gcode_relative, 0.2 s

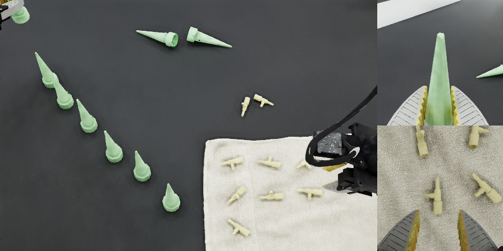R 224 -229 86, 6 39 -92, 98 -18 -1, 27. L 551 306 180, 71 -65 -27, -67 -74 2, 17. Camera -15 1 716, 48 0 -88, -4 -100 -2

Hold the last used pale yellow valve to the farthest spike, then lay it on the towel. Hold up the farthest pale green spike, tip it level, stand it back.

T1 G91 G1 X0.0 Y0.0 Z0.0 A0.0 B0.0 C0.0 S27.8
T2 G91 G1 X6.9 Y10.0 Z-27.4 A0.0 B-0.4 C0.3 S0.0
